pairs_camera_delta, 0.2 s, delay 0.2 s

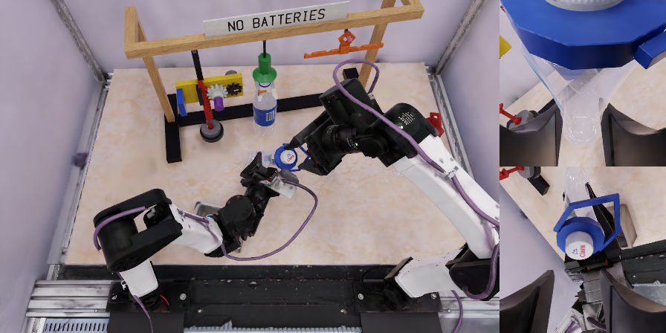R 102 -26 760, -35 2 94, 59 78 20, 44. L 42 -17 901, 38 -86 34, 82 49 31, 33. Camera 960, -4 -49 -87

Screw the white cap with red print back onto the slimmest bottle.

R: position x=+21 y=-5 z=-15 rotation rx=+17.1 ry=+3.1 rz=-13.5 grip=+1 | L: position x=+0 y=+0 z=+0 rotation rx=+0.0 ry=+0.0 rz=+0.0 grip=-33
